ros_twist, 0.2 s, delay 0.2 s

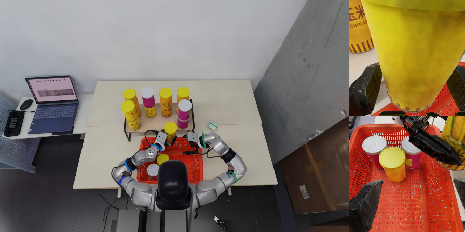R 256 -55 203, 3 82 -57, 100 -3 1, 80. L 331 11 197, 78 -58 -23, -60 -80 -2, 67. Camera -129 11 1174, 50 -2 -86, -3 -100 1

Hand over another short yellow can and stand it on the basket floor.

right_twist: {linear: {x: 0.028, y: -0.035, z: 0.050}, angular: {x: 0.00, y: 0.00, z: 0.00}}
right_gripper: {position: 0.081}
left_twist: {linear: {x: -0.027, y: -0.042, z: -0.001}, angular: {x: 0.00, y: 0.01, z: -0.17}}
left_gripper: {position: 0.054}
